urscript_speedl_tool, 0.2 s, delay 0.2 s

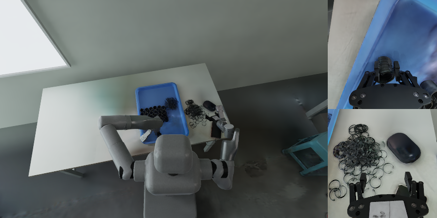R 363 1225 610, -21 59 78, 97 1 26, 70. L -64 1303 470, 1 100 -1, -59 1 81, 26. Camera 1336, -1 88 48, 100 1 0

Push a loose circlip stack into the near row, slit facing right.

speedl(in_tool([0.000, 0.000, 0.000, 0.00, 0.00, 0.00]), a=5) # right
rq_move(0) # right
speedl(in_tool([-0.035, -0.018, -0.001, 0.00, -0.03, -0.73]), a=5) # left
rq_move(162) # left
